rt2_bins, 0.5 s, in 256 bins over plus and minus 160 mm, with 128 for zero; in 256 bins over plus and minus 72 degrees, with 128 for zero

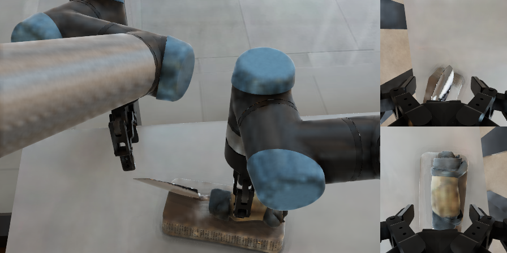R 409 -94 130, -1 0 -100, -98 18 1, 85. L 480 102 164, -36 -10 -93, 93 1 -36, 85. Camera 52 16 746, 64 -3 -77, -5 -100 0

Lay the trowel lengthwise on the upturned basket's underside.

0 128 118 148 128 128 128 1 128 128 128 128 128 128 0
